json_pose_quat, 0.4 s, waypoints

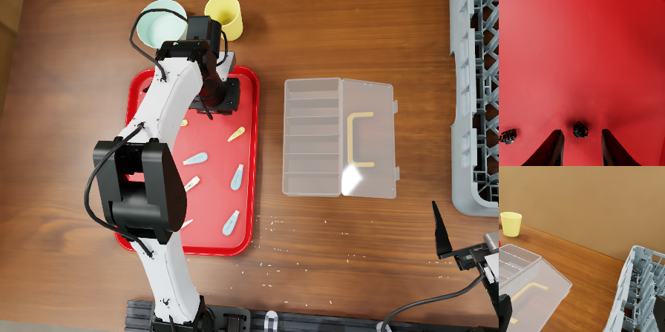R 237 -194 206, 94 34 -2, 34 -92 22, 94. L 442 234 24, 1 0 -100, -5 -100 0, 27. Camera 149 3 869, 19 19 -96, 5 -98 -18
{"right": {"position": [0.237, -0.194, 0.206], "rotation": [0.046, -0.685, -0.199, -0.700], "gripper": 0.094}, "left": {"position": [0.442, 0.234, 0.024], "rotation": [0.002, -1.000, 0.023, -0.007], "gripper": 0.027}}

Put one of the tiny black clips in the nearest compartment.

{"left": {"position": [0.441, 0.236, 0.012], "rotation": [-0.002, -1.000, 0.019, 0.005]}}
